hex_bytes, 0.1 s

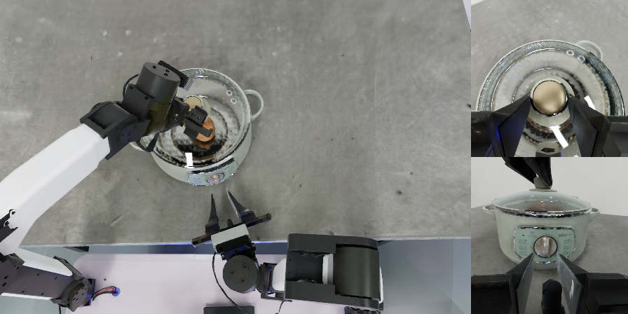R -34 818 205, -31 12 94, 95 1 32, 29. L -92 730 369, 35 78 51, 83 -1 -56, 45. Camera 913, 0 94 34, 100 0 0

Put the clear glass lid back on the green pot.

800800800800800800AD980C8048077FD80C805461
